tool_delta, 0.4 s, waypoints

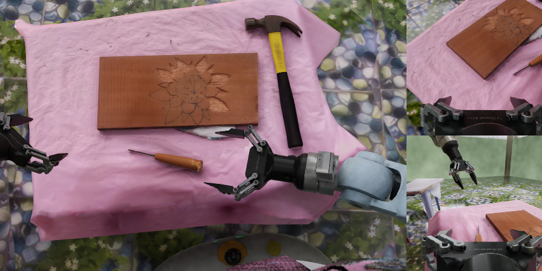R 12 859 204, -95 24 20, 21 0 98, 103. L -302 842 243, 36 85 39, 73 0 -68, 103. Camera 957, 0 96 28, 100 0 0

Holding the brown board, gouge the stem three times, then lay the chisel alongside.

done
